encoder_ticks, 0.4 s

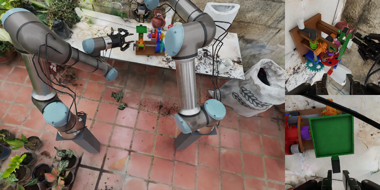R joints 108 -53 58 -106 -92 25, 714 -48 195, 19 3 -98, 12 99 5, 24. L joints 44 -71 129 -220 -98 64, 503 23 219, 55 -78 -30, 55 7 83, 40. Camera -341 3 944, 49 -4 -87, -4 -100 2
3278,1444,2709,847,1000,2337,24,2545,1236,3515,-454,930,2773,40

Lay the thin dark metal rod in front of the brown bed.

3244,1572,2502,959,1026,2780,24,2545,1236,3515,-454,930,2773,40
